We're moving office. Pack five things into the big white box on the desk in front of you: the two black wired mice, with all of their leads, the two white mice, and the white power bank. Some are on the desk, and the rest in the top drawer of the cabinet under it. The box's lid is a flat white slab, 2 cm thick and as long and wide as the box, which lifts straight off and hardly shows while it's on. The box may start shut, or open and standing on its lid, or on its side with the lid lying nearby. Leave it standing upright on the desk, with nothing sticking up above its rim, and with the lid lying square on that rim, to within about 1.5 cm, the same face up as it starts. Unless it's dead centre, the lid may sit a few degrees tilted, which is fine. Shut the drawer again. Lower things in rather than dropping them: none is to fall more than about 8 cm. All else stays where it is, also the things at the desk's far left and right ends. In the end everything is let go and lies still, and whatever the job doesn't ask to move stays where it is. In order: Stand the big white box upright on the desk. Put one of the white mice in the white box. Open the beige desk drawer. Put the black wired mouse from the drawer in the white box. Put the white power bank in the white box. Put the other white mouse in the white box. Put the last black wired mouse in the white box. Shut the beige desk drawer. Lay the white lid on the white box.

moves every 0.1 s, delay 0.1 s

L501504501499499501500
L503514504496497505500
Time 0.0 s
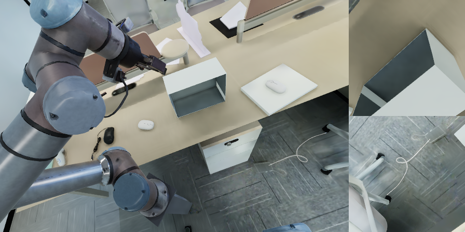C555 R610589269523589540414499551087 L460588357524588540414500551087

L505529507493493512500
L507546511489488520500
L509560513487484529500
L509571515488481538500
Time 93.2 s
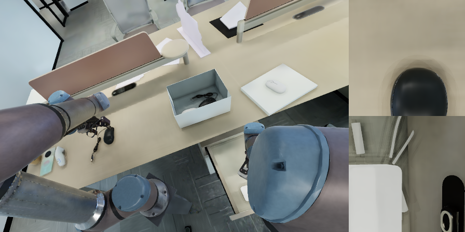C555 R541720277500580440518441422078 L348675355500600500403500476081

hold
hold
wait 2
R501504499501498499460
R501508498501497497460
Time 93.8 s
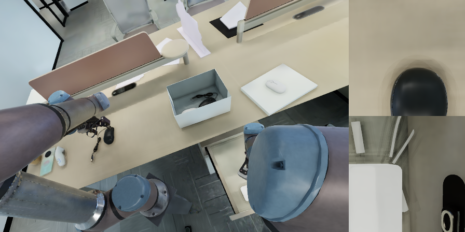C555 R541720276500580440519441422078 L348675355500600500403500476081

R502512497502495495460
R502514496502494494490
R503516495502494493460
R503516494502494493460
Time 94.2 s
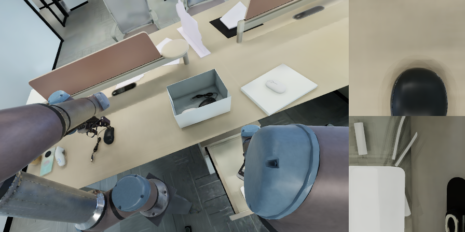C555 R541723276506581441519441421038 L348675355500600500403500476081

R503516492502495494461
R503515491501496494462
R504514488501497496477
R504513487500498497493
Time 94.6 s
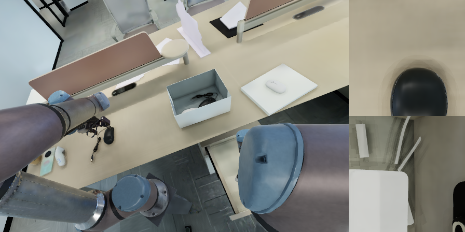C555 R542727274512581443520441421000 L348675355500600500403500476081

R505512485
R505511484
R505511483
R505511483
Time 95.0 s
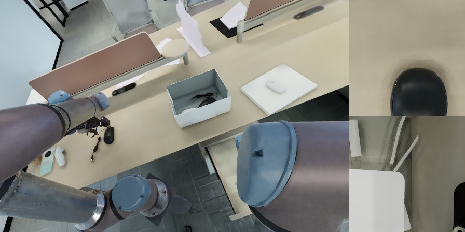C555 R542730270514581443520441422000 L348675355500600500403500476081

R505511485
R504512487
R504513491
R503513494
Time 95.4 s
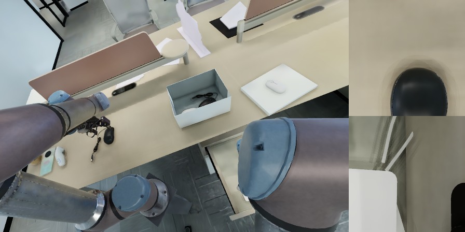C555 R543732266514581443520441422000 L348675355500600500403500476081

R502514496
R502513498
R501512502
R500509505
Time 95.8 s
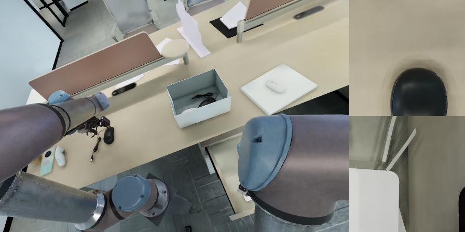C555 R543736265514581443520441422000 L348675355500600500403500476081

R499507510
R498504514
R496503517
R496501518
